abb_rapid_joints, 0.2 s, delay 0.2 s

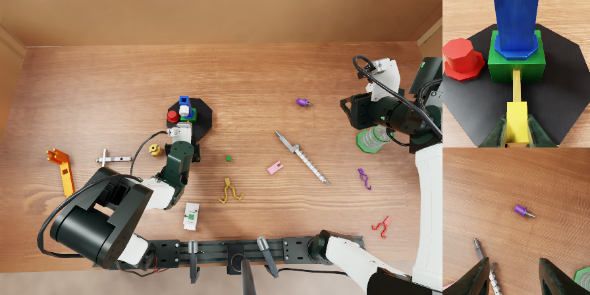R joints -14 76 78 -55 -19 -23, 342 -286 276, 64 16 -75, 24 -97 -1, 37. L joints -28 100 21 47 -20 -14, 353 136 47, 86 -5 -50, -4 -100 2, 14. Camera 61 25 785, 32 0 -95, -2 -100 -1
T_ROB_R: MoveAbsJ [-14.1,76.2,77.8,-54.7,-18.9,-22.6], vmax, fine, tool0;
T_ROB_R: g_MoveTo 36.9;
T_ROB_L: MoveAbsJ [-28.0,100.1,20.6,47.1,-20.3,-13.6], vmax, fine, tool0;
T_ROB_L: g_MoveTo 14.0;

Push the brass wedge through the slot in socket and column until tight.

T_ROB_R: g_MoveTo 36.5;
T_ROB_L: MoveAbsJ [-26.9,101.9,23.2,47.1,-19.4,-12.8], vmax, fine, tool0;
T_ROB_L: g_MoveTo 0.0;
